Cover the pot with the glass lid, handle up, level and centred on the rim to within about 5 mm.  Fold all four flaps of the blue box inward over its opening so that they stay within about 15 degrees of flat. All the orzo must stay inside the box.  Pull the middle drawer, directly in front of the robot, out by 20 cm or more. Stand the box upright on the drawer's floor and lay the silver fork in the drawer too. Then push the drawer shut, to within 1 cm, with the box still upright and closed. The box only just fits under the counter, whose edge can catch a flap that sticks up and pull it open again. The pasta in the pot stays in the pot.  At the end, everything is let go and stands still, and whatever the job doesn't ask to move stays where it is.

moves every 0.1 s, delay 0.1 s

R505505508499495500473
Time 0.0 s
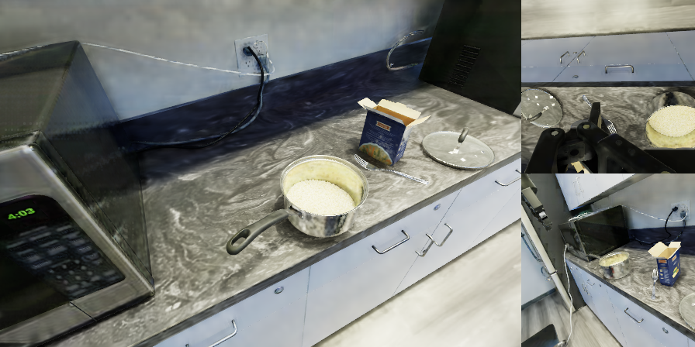C542 R569532294508597521407515465088e647472194

R509510516499490499473
R518520533498480499475
R525528547498472498485
R531535557497465498495
R533540562496461497500
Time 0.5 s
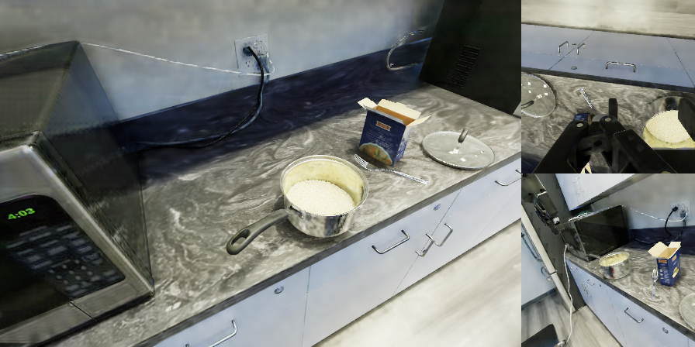C542 R576538305506598520418516445060e647470198

R532541563496459497500
R531542564496457497500
R530541564496457497500
R530541565496457497500
R529539566497457496500
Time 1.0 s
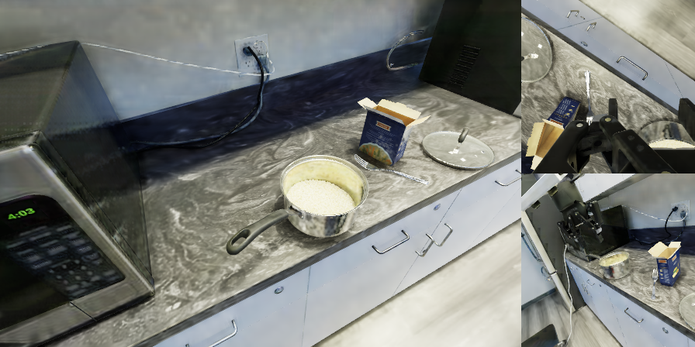C542 R591554328499599514457513410060e646466214

R529537569497457496500
R529536571497457496500
R528536573497457496500
R527537574496457497500
R527538575496457497500
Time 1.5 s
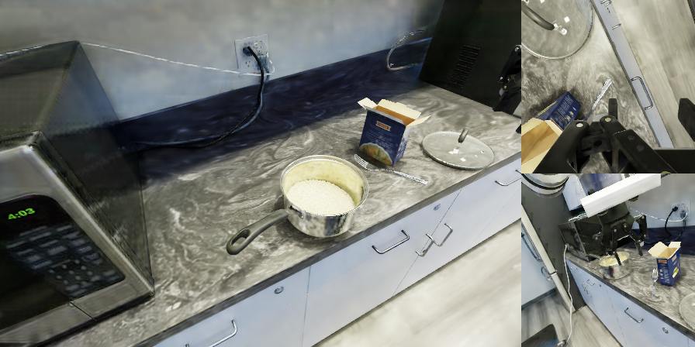C542 R605568350497600508510508401060e639465236

R527538577497458497500
R528539579497458497500
R529539578497459497500
R531538576497459497500
R526539564497466497500
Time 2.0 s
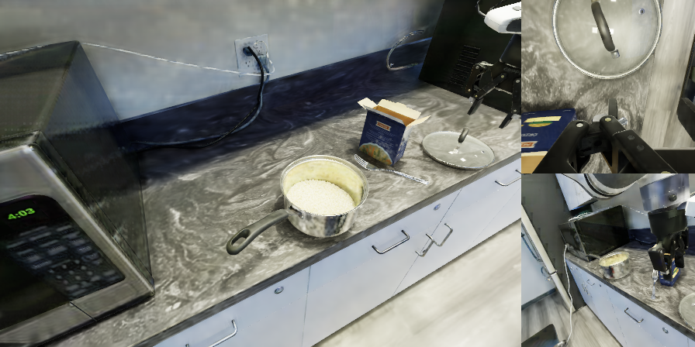C542 R619585376499600503563503422060e627473262

R519540552496472498500
R508537535497482499500
R501533522497488500500
R497519513498493501500
R495507509500496502500
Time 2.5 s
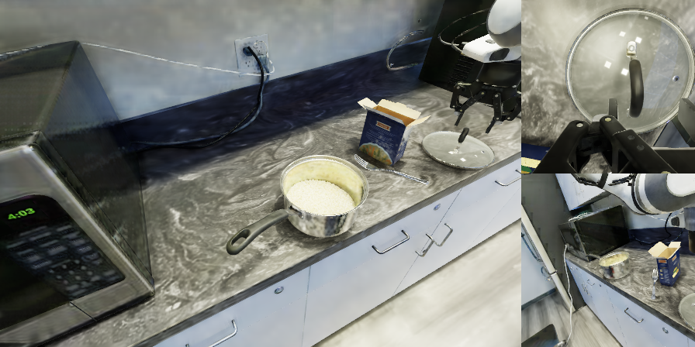C542 R624598385503600499576497435060e623482276

R495498508501498503500
R496495506501499503500
R496495505
R496496504
R497497503
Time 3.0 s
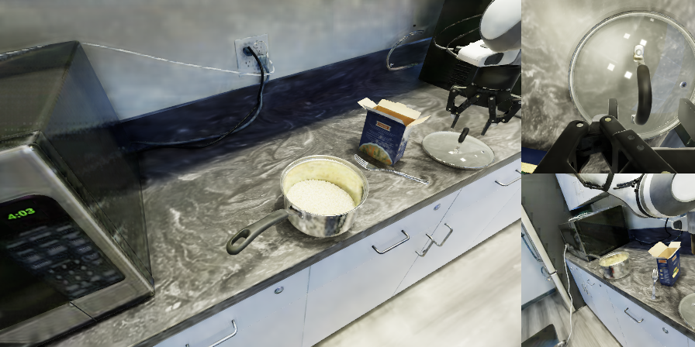C542 R624598387501600499577498436060e623484278

R498498501
hold
hold
hold
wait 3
R503508499499500500460
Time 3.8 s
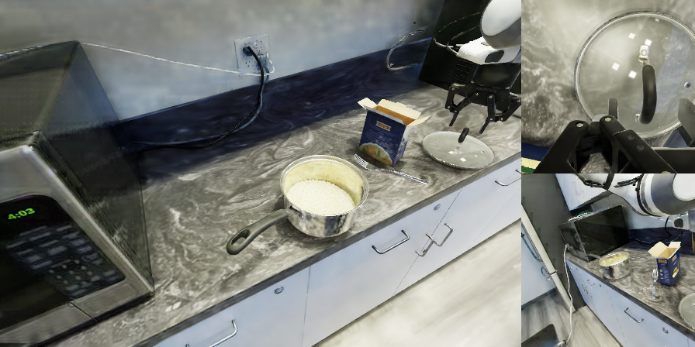C542 R623598387500600499577500437060e623484278

R505517500500499500460
R505516500500499500460
R504513501500499499460
R502508503501500499462
R500504504502500500472
